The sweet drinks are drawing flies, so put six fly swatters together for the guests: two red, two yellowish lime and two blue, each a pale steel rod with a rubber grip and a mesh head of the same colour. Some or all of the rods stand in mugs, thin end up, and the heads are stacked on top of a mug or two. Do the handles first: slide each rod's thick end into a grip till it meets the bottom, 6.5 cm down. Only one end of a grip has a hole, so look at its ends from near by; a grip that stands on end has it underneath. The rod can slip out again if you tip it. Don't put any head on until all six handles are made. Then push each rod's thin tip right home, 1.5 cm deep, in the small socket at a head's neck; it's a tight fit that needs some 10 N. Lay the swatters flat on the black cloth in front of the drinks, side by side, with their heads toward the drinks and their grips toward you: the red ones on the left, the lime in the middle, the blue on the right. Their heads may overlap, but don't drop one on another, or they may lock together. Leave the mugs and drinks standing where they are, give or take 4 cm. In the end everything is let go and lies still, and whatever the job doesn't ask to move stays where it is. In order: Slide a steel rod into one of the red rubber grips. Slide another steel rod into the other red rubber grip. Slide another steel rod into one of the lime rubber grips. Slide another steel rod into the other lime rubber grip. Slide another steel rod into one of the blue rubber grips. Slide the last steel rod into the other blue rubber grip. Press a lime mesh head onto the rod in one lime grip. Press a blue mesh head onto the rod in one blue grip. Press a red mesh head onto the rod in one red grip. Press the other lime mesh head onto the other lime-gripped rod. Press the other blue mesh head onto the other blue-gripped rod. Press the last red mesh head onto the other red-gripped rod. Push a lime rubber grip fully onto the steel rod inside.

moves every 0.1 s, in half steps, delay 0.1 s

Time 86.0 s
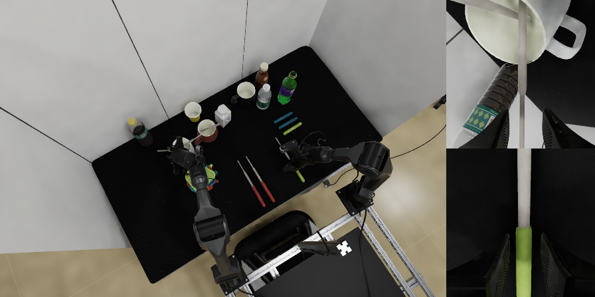C573 R571835333496600505588501548026 L439800338444574537491539408028

R503506497 L491496496
R501504498 L493498498
L495498497
R502504499 L498500499
R501502498
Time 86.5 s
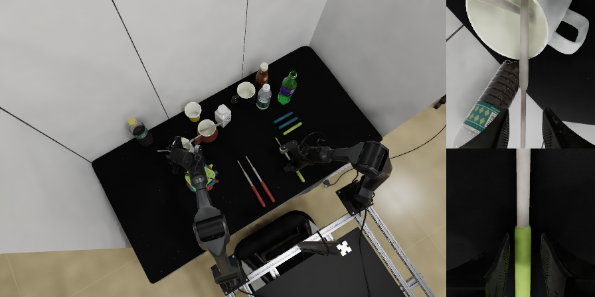C573 R571835333496600505587501548026 L438799338444574537491539408028

R502502499
hold
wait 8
R502490499
R502478499
R503450505501488498500
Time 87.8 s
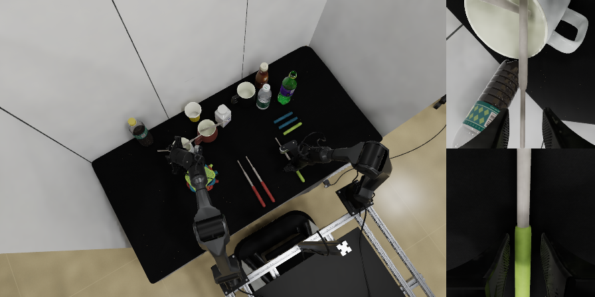C573 R572835333496600505587501550026 L438799338443574537491538408028

R504420514501476498500
R499414537501444498500
R496424557501416496500
R492442572500394494500
R488454580500384494500
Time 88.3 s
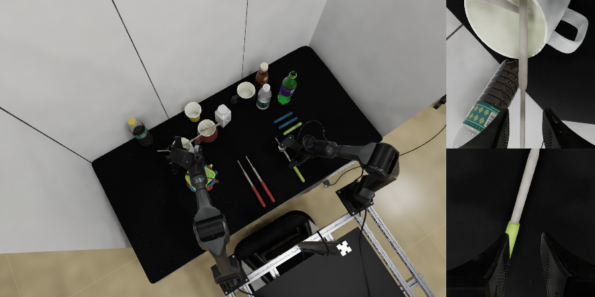C573 R571822340498600505559498581026 L438799338443574537491538408028

R485470587498382494500
R484484591497382497500
R482500598496384499500
R479512603495384503500
R482526596495400505500
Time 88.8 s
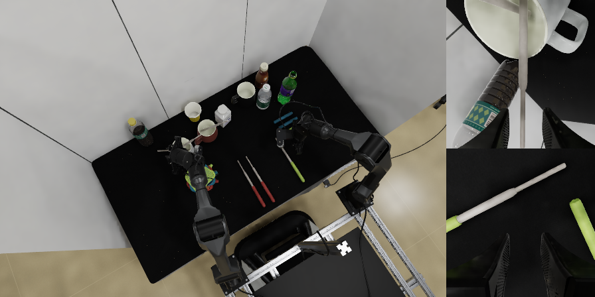C573 R568822360497600501480498598026 L438799338443574537491538408028

R483534587496416507500
R489532554497450505500
R493528527499476504500
R496512509499494502500
R493498506
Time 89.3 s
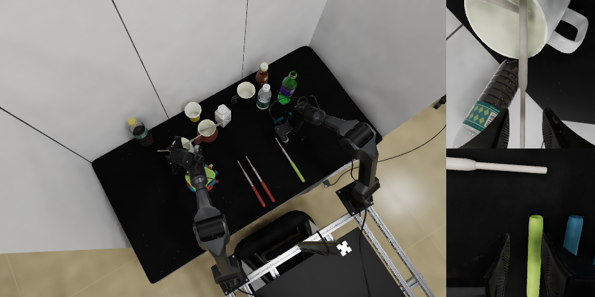C573 R567830370497600497445501584026 L438799338443574537491538408028

R493492506
R493490506
R493488506
R493488506
R493490504
R495492503
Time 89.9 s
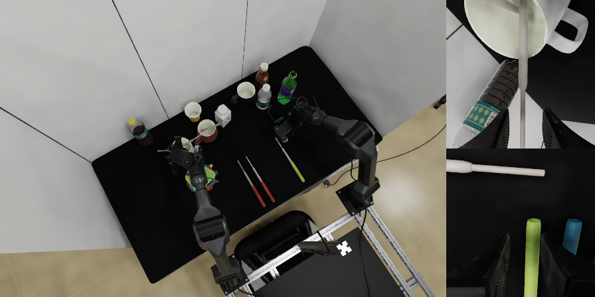C573 R566830370495600496445500584026 L438799338443574537491538408028

R497494503
R499494502
R500496500
hold
hold
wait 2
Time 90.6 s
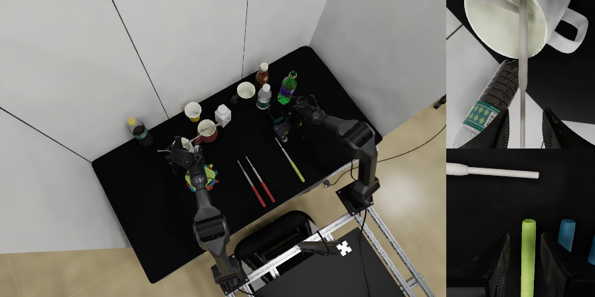C573 R565830370495600497445500584026 L438799338443574537491538408028

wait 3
R502506501500502500500 L497506503500502500500
R503512505 L492510508499504498500
R504520507 L483520515501506498500
R504526507 L478526520501508498500
R503530505 L481524522503506497500
R502532501 L487520522505504497500
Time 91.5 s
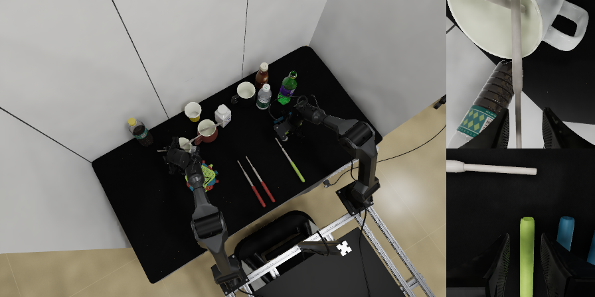C573 R566831371494600497446499584026 L434803339444575536488536407028

R502528501 L494512518505502497500
R502524499 L498508515505502497500
R504520499499502498495 L501502512505502497495
R504516499499500498495 L503500510505502497495
R503516497 L504498509505502497500
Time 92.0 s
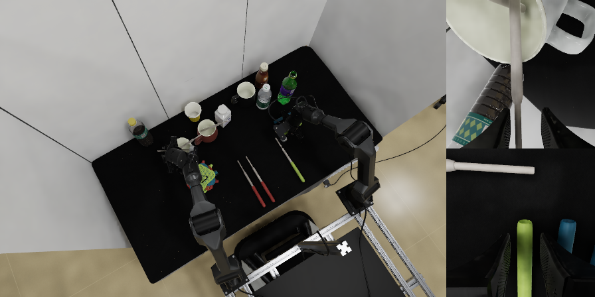C573 R566833372494600498446499584022 L433805340444575536488536407023

R503514497 L504498509506502498500
R503514497 L504498509506502498500
R503512497 L504498507
R502508499500500500478 L503500503503500497477
R502504499500500500478 L502502499501498498477
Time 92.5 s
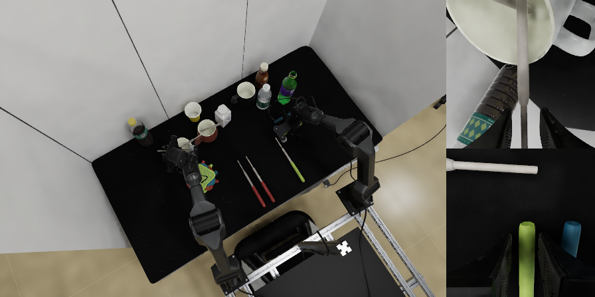C573 R566835371495600497446500584013 L433805342445574539487538408010

R500500500500500500487 L502502499500498500490
R500500500500500500488 L501500498
R500500500500500500488
hold
R500498500 L492492494
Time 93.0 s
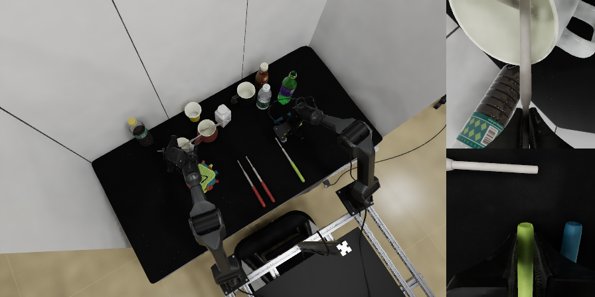C573 R566835371495600497447499584012 L433805342446574539488539409004

R500494500 L485486491
R502488499 L476472488
R500480500 L467456484
R500468500 L458442480
R500458500 L453438479
R498446494497506505490 L451432478
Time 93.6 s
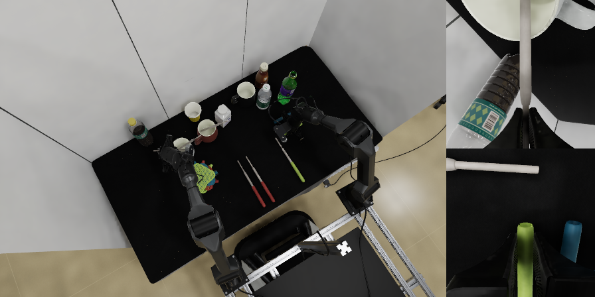C573 R566833371495600497446500584012 L428799340446574539487539409004

R499442488496512509490 L450430476
R498440476492520517490 L445424471
R495444464489528521490 L442418470
R492448453484532527490 L497422464511508501497
R488450447483532529490 L556430461521516503497
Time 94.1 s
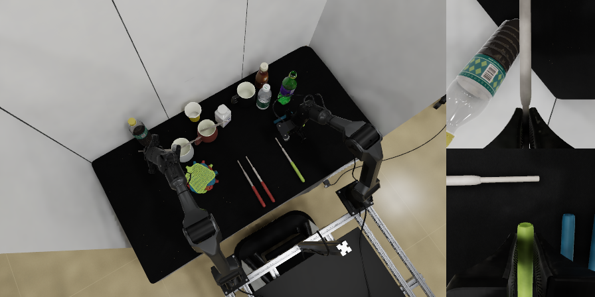C573 R566823366485599493457500590012 L417785334445574539488539409004

R481448449486532533490 L618454475537526501497
R475448451486532535490 L652474497549536499497
R467446453489532536490 L669492522558542493497
R463446454489530538490 L670502534561546488497
R460446457489526536490 L669504547559552482497
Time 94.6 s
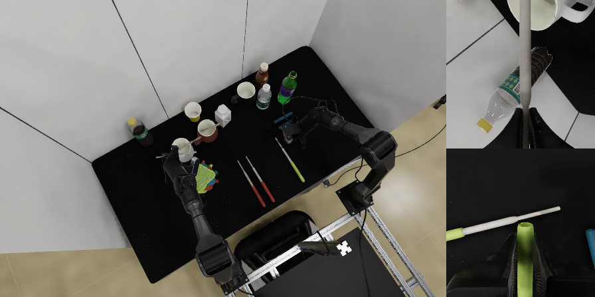C573 R562815355462592488478504598012 L446782331460560569472563428004

R458448459490524534490 L669506553558554479497
R457452464489522530490 L670504559555558471497
R460454465491520527490 L671504561554560467497
R460460473493514520490 L668514559548560461497
R462466481494510516490 L667522554543560458497
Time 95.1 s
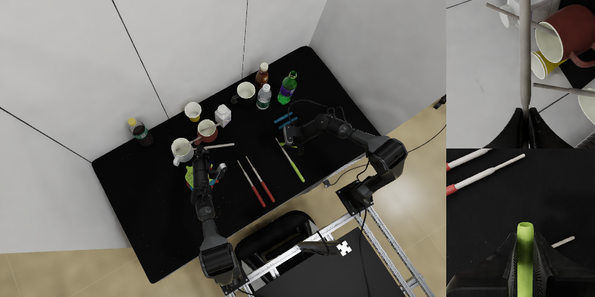C573 R556808348446583488492509599012 L475786341496538593466587463004

R466474490497506511490 L645522541534548464497
R468478496500504506490 L627520529527538470497
R473480501 L591512516516522483497
R478482504 L562504509510510491497
R486486504 L530496505507502496497
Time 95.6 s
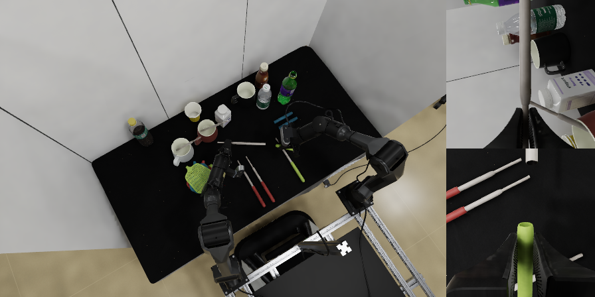C573 R551805346442580488495511599012 L502792348529519594478597488004

R490490503 L515496502505500497497
R491492504 L504496501
R491490504 L504496501
R493490504 L504494501
R495494503 L504494501
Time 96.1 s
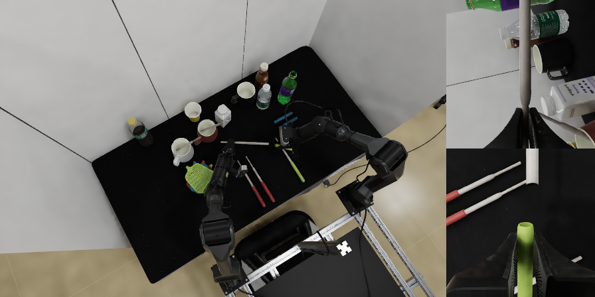C573 R550804346441580488495511599012 L503792348528517594478597489004

R497496503 L504496501
L504498499
hold
hold
hold
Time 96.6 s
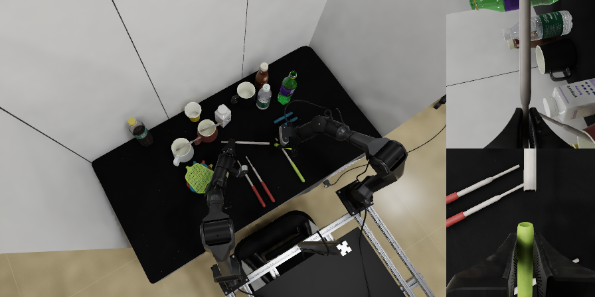C573 R550803346441580489495510599012 L504791348529516594479597490004

hold
R492498502
R485496504
R478494504
R478494502
R480496501
R484498500
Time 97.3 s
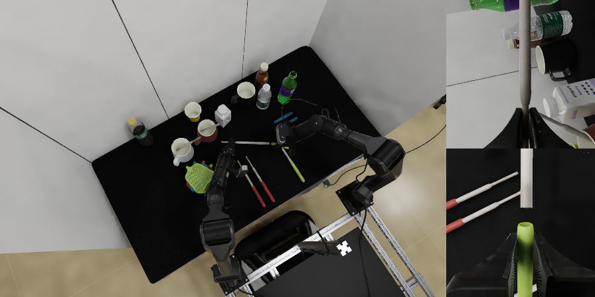C573 R546802347441580489495510599012 L504791348529516594479597490004

R492500500
hold
hold
hold
R494500500
R490498501
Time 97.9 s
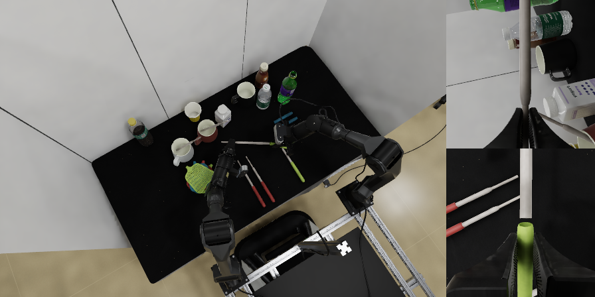C573 R545802347441580489495510599012 L504791348529516594479597490004

R490498501
R492496500
R496496501
R500494500
R502494499
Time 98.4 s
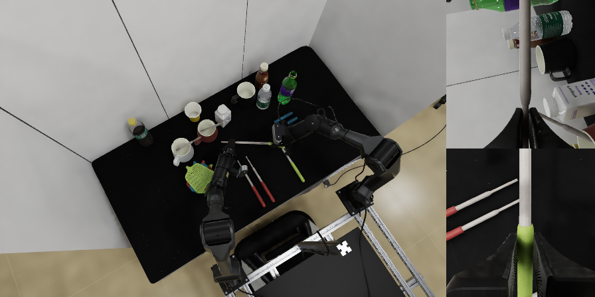C573 R543801347441580489495510599012 L504791348529516594479597490004

R504492499
R506488500
R507486502
R506486500
R504488499
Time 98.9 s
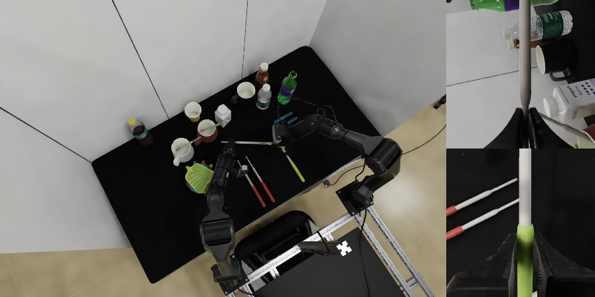C573 R543801347442581489495510599012 L504791348529516594479597490004

R504488499
R504488499
R504488499
R504490499
R502492499
R500496500 L498504501
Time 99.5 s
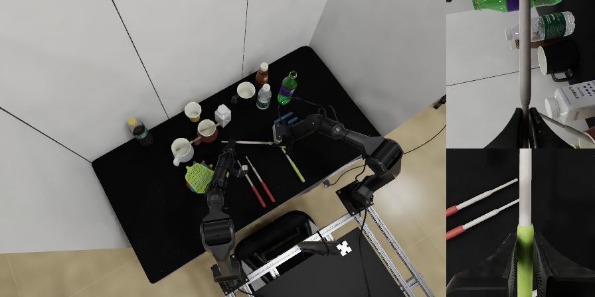C573 R544800347441580489495510599012 L504791348529515594481598491004

L496504501
L496504501
L496504501
L496504501
L498504501
R498496501500500494490
R496492501501498487490
R494492502502498475490 L498504501
R492496502504498466490 L499508498
